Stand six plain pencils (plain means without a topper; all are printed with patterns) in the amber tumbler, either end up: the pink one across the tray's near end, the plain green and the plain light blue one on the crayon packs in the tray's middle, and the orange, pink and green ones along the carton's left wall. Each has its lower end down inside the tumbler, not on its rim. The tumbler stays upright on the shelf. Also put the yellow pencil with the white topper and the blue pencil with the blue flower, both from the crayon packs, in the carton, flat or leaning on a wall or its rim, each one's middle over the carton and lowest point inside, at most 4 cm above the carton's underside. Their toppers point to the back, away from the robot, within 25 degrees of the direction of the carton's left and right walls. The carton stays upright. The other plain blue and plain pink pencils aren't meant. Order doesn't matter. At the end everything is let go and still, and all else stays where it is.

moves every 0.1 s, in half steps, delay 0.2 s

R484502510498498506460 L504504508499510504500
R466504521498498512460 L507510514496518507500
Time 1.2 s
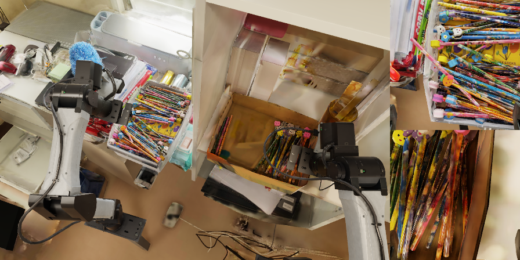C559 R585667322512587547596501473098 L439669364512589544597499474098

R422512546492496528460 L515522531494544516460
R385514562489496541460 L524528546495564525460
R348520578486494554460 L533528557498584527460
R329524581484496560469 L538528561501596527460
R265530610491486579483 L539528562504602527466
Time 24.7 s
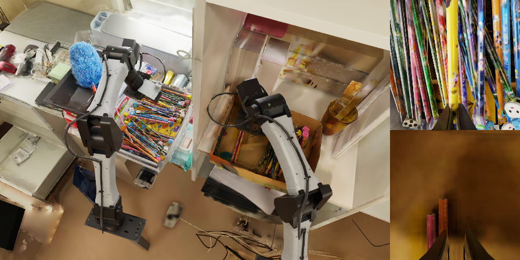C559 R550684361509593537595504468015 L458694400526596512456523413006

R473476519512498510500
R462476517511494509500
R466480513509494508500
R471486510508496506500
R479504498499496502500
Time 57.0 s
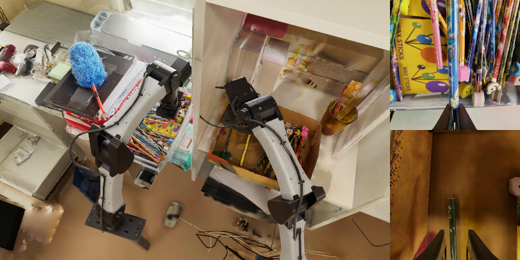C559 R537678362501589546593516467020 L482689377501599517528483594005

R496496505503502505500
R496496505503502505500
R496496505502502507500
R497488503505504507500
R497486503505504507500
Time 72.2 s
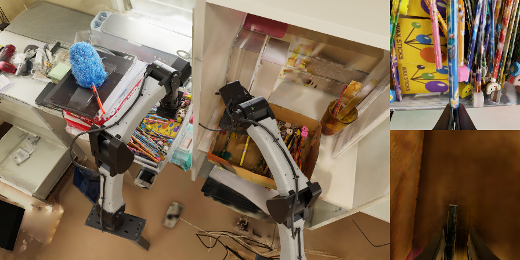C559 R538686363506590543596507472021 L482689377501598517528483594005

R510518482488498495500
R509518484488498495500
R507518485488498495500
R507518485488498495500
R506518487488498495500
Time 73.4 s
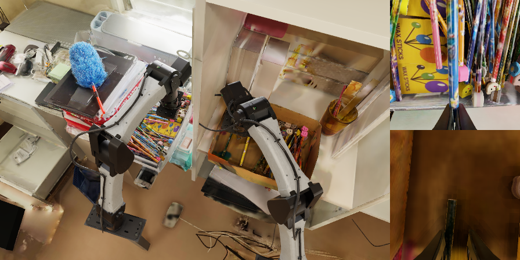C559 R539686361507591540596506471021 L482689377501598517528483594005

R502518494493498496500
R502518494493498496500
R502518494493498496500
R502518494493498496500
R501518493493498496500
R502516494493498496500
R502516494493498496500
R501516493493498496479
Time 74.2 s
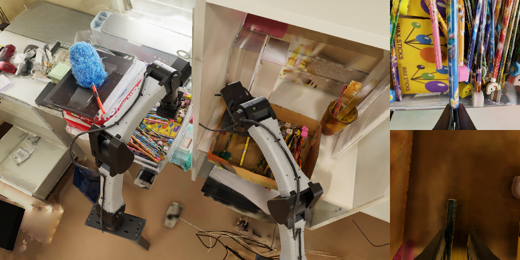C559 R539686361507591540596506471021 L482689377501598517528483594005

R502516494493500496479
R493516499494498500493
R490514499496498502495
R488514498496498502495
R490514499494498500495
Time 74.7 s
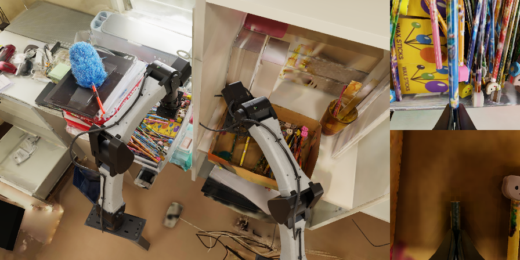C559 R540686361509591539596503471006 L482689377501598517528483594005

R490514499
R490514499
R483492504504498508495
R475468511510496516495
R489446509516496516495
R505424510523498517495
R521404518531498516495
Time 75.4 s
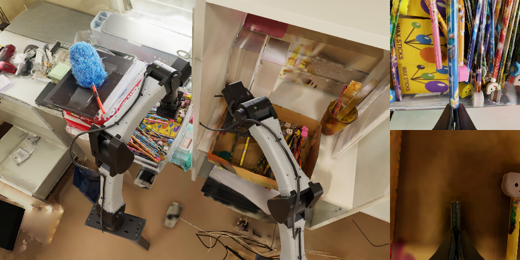C559 R540686359508593537596504471006 L482689377501598517528483594005

R533382520537500515495
R527374520541498514495
R514376520544498513495
R500400516538496511495
R493416518533496510495
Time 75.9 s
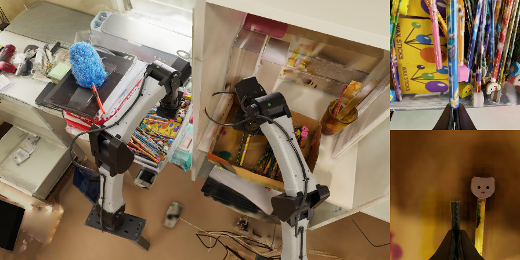C559 R546680359505593537595507470006 L482689377501598517528483594005

R492424522532498512495
R491426523532498512495
R491432526531498510495
R491432526532498509495
R490432528532498509495
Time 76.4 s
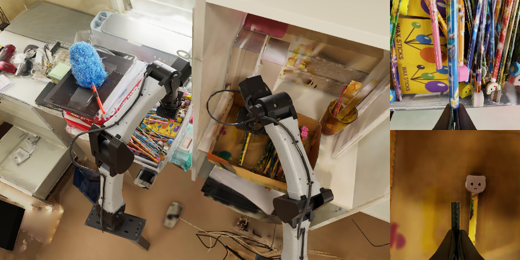C559 R547677358503592539595508471006 L482689377501598517528483594005

R490438528532500509495
R490436528532500509495
R490438528532500509495
R490436528532500509495
R490436528532500509495
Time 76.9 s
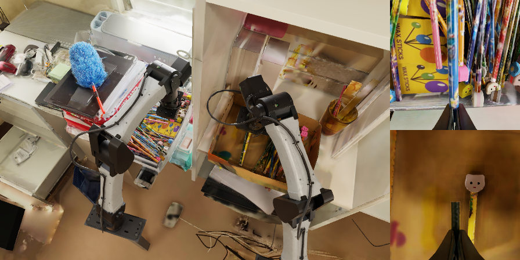C559 R547677357503592539596509472006 L482689377501598517528483594005

R490434528532500509495
R490434528532500509495
R500500500500500500495
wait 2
R498490506
R498484509509500502495
R498482509509500502495
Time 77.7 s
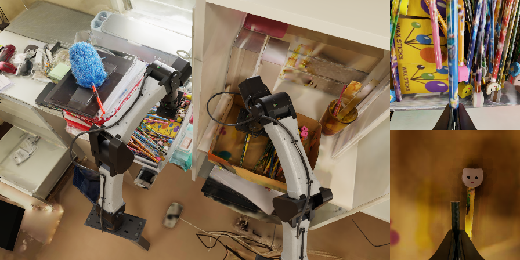C559 R547678356504593535596507471006 L482689377501598517528483594005

R498482509509500502495
R498470512515500504495 L495492490500510497495
R501456514520500504495 L491484479501518493495
R506426524533498507495 L480466449504542483495
R508394533546498510495 L471442423508562472495
R519366537556496511495 L471416407524578468495
R526342538566496511495 L482406404537588469495
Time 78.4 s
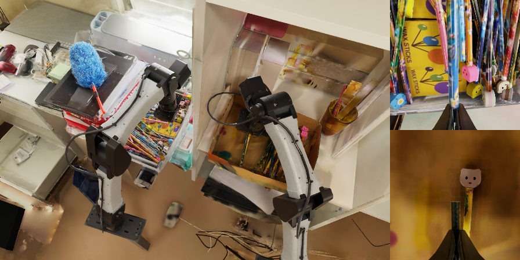C559 R548679356504594535596506471006 L480690373504599515538485591005

R560324535572494495495 L498412404551590477495
R589314531574494481495 L504418412560588485495
R616314527573498470495 L506418419570582491495
R630314523572502461495 L505414423579578493495
R636322510572516461495 L498410428585568496495
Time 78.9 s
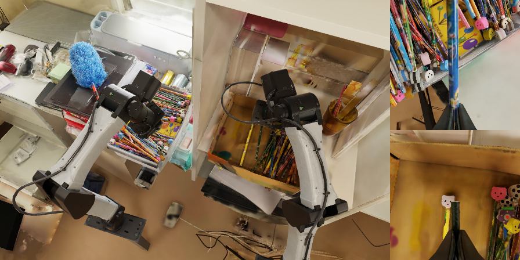C559 R557665358504586550596510475006 L474675354526592528568462563005

R638326501574526463495 L489410436589560497495
R638336486577540468495 L488414446589556500495
R637336477581548472495 L489420454585552501495
R608354481578542479495 L497428461583554504495
R581364488571534484495 L503432463581554506495
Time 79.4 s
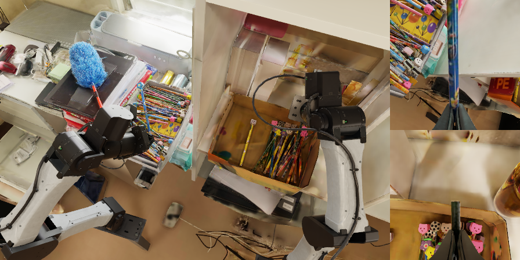C559 R586647355530568567593494464006 L471658333550568553582443497005

R546382502562522489495 L514440465579558512495
R525398508550514493495 L521440463579560512495
R505420510540504500495 L530442465578562516495
R494434508531500503495 L535446464577562518495
R495438506530498505495 L547448469568558516495
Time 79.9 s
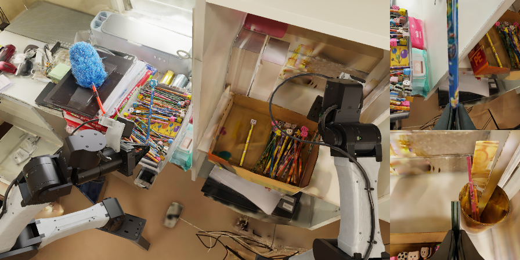C559 R598640353546553571586494450006 L471650323568548555573461444005

R495436506530498505495 L553450474561552515495
R496436505530500502495 L568454487545540512495
R497434503530500502495 L582456496532532512495
R499434504530502502495 L602466513512516510495
R499434504530502502495 L614476523497504510495
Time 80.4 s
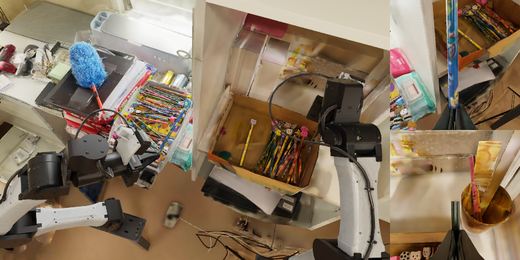C559 R598640353544553572587494451006 L480647317578546543551494414005

R499434504530502502495 L633494534481488510495
R498432506533502502495 L643512542468474510495
R498432506533502502495 L645530542458464509495
R499432507533502502495 L644540540454458505495
R499432507533502502495 L636542534449454499495
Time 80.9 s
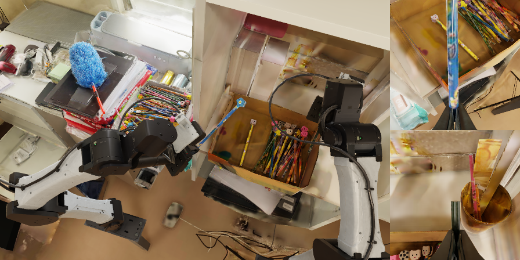C559 R598640353544554572587494451006 L504649322570561539551497414005

R499432507533502502495 L637544530446452493495
R498432506533502502495 L636556526440448491495
R498432506533502502495 L634568521434448489495
R499432504533502502495 L603576511437456494495
R499434504530502502495 L572578508442466498495
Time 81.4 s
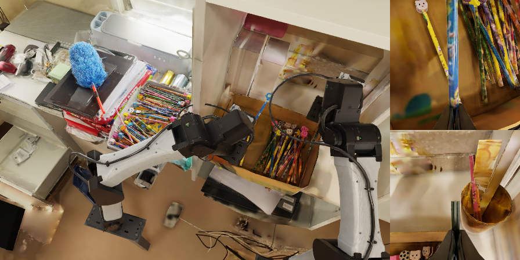C559 R598640353544554572587494451006 L538664331552579533575476438005

R499434504530502502495 L533566499451480503495
R499434504530502502495 L514554493456492505495
R499434504530502502495 L505548488461502506495
R499436504530502502495 L505550488464508509495
R499434504530502502495 L503536490474508506495
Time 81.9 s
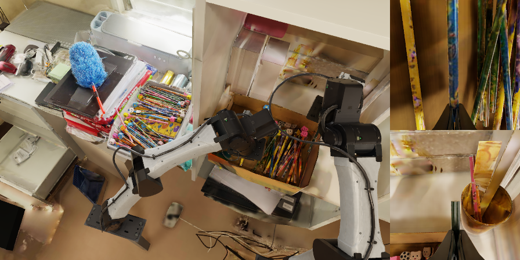C559 R598640353544553572587495451006 L550681334544589516586465462005

R499438504528502500495 L503518490483506501495
R500440503528502500495 L502508488490506499495
R500440503527502502495 L502508491493506499495
R500442503526502501495 L502508491493506499495
R499446504526502501495 L502508491493506499495
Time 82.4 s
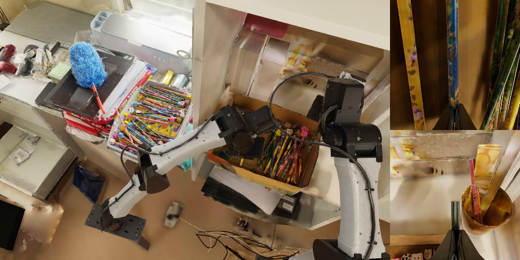C559 R598639353544552573587496450006 L550685334541591506586463465005

R499446504526502501495 L502508491494504500495
R500446503526502501495 L502508491494504500495
R500448503523502501495 L502508491494504500495
R500448503523502501495 L502508491494504500495
R500450503523502501495 L502508491494504500495
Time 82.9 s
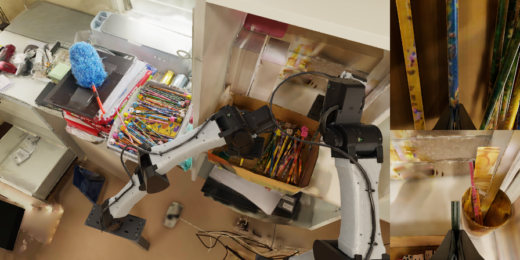C559 R598638353544551573587496450006 L550685334541591505586463465005

R500450503523502501495 L502508491494504500495
R500448503523502501495 L502508491494504500495
R500450503523502501495 L501508493494504500495
R500450503523502501495 L501508496
R500450503523502501495 L501508496
R499450504523502501495 L500508497
R499450504523502501495 L500508497
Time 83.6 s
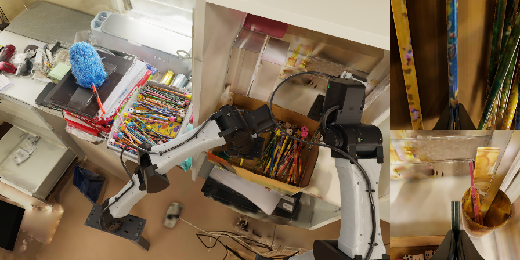C559 R598638353544551573587496450006 L550685333542591503585462465005

R500452503523502501495 L500508497
R502452501521502500495 L500508497
R502454501521502500495 L500508497
R502458501518502500495 L500508497
R502460504518502500495 L500508497
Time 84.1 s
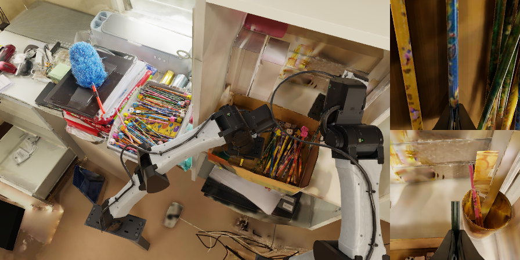C559 R598637353544550574587498450006 L550685333542591503585462465005

R502462504517502501495 L500508497
R500462503517502501495 L500508497
R500462503517502501495 L501508498
R500464503516500500495 L501508498
R500464503516500500495 L500508500
R500464503516500500495 L500508497
R499464504516500500495 L500508497
R499464504516500500495 L500508497
R499464504516500500495 L500508500
R499464504516500500495 L500508500
R512448513520502486495 L500508497500500503517
R527434523523504473495 L500506497500500503517
R553414537525508448495 L498496499506498500514
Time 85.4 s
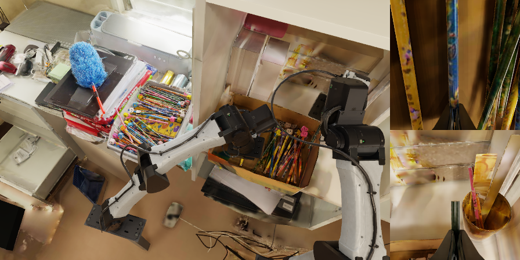C559 R598635353544548576587499450006 L550685333542591502585461465007

R572402548525510430495 L492488506512494502500
R583396554524514418495 L486458507525488495500
R583388557524516413495 L482428509537484490500
R577410560534526429495 L449400504552498489500
R575440566543534450495 L424372506560512488500
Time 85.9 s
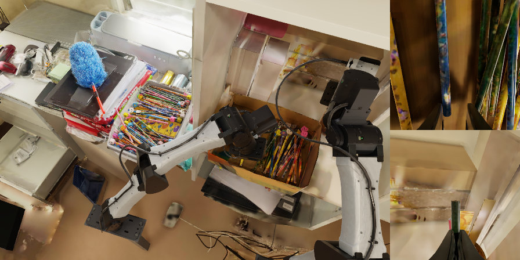C559 R608622361558521579581479446006 L552684332544590505584460463021

R564494564542536472495 L388362505569530493500
R554528554542534488495 L370362505575544498500
R536546528532524496495 L353392494574552508492
R526548509526518501495 L351416487574556515492
R517550501519512503495 L349446490564548520500
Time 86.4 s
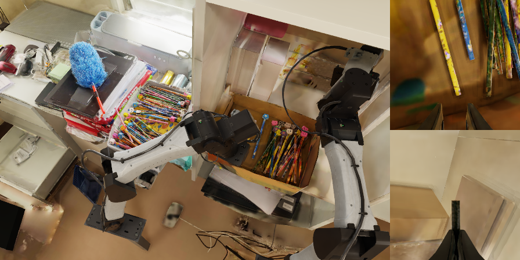C559 R619618372572490568564474428006 L532669328545586523577477440020

R511556499515508504495 L348462497557540519500
R508566499509506505495 L344484514543518518500
R506568500508504506495 L340498525531502513500
R503564497508504506495 L356510540518476507500
R501562496508504506495 L368520551507460504500
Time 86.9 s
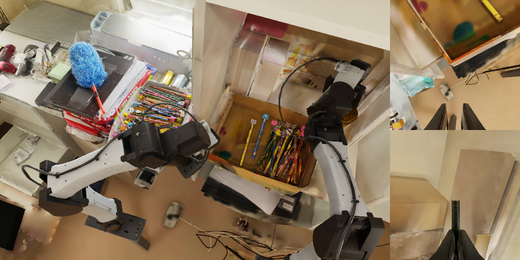C559 R622632373577488563560478423006 L502665323541584535557506418014

R500538494509502505495 L391526557497444497500
R500518494507502504495 L406530562491432495500
R497504500504496501495 L417528561486422488500
R492506506498492499495 L424526559483416483500
R492508506498492499495 L424526559484410479500
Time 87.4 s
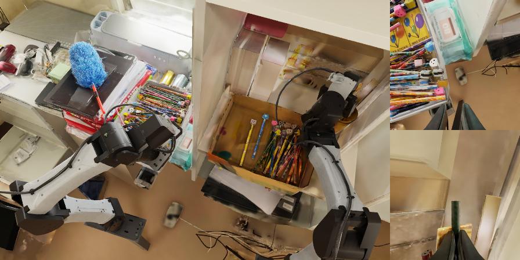C559 R623641373579490561559480421006 L479672332526587542575509434014

R492508506498494499495 L425526557485408477500
R493508505498494499495 L427530559488408477500
R495510503 L430532561491408477500
R495508503 L430534564494408476500
R495508503 L429536566497410476500
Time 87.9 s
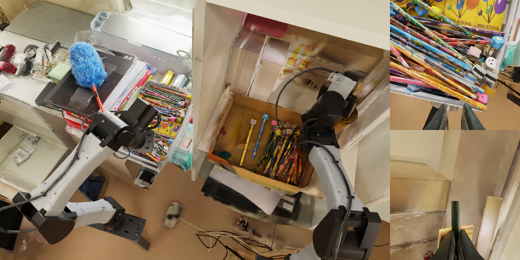C559 R622641373578489562559481422006 L460683344506593537600497492014

R495508503 L442538556497426482500
R495508503 L456540546496440489500
R493508502 L479530532497464495500
R493508502 L488520524498478499500
R495508503 L493502518504488498500
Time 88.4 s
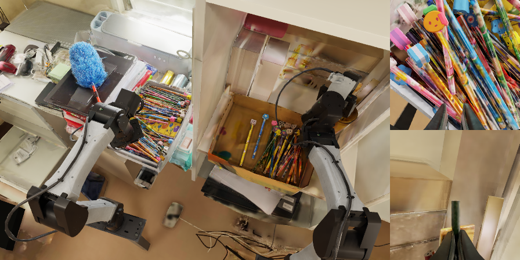C559 R622641374578490562560481422006 L448693352497596528592492538014

R496508502 L494494513507490501500
R495508503 L494490510508492499500
R495508503 L494490510507494501500
R493508502 L494488510507494501500
R495508503 L494488510507494501500
